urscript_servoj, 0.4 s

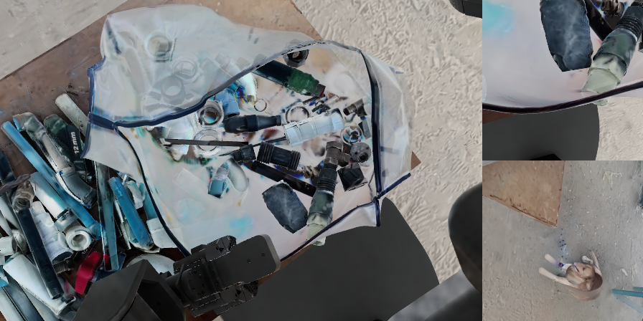R joints 23 -11 -31 -155 1 72 47, 366 -326 241, 78 24 -58, 28 -96 -2, 105. L joints -44 81 -92 -142 10 36 -32, 174 174 70, -7 -41 -91, -99 17 0, 46. Camera 164 182 970, 17 -11 -98, -54 -84 0
servoj([0.4031, -0.1986, -0.5444, -2.7038, 0.0111, 1.2544, 0.8217]) # right
rq_move(0) # right
servoj([-0.7751, 1.4201, -1.5977, -2.4864, 0.1721, 0.6247, -0.5639]) # left
rq_move(143) # left

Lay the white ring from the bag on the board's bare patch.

servoj([-0.7362, 1.4208, -1.6332, -2.4036, 0.1302, 0.5340, -0.5286]) # left
rq_move(171) # left
